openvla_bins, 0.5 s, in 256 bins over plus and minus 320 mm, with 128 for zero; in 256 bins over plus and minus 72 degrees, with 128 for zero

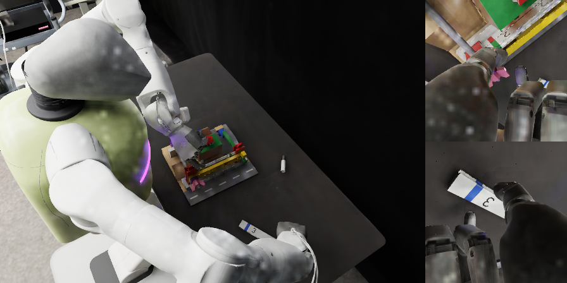R 216 332 1000, 0 60 80, -53 67 -51, 42, tips -45 -67 202, -41 -117 200, -20 -74 103, 1 -77 96, 20 -84 87. L -45 60 1062, 44 33 84, 62 56 -55, 21, tips -44 77 198, -41 106 197, -20 74 102, 0 76 96, 18 82 86. Camera 1023, 0 -60 -80

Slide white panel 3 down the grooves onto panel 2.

128 130 130 128 128 128 100 128 128 128 128 128 128 128 128 128 128 128 128 128 128 128 128 128 128 128 128 128 63 128 128 128 128 128 128 128 128 128 128 128 128 128 128 128
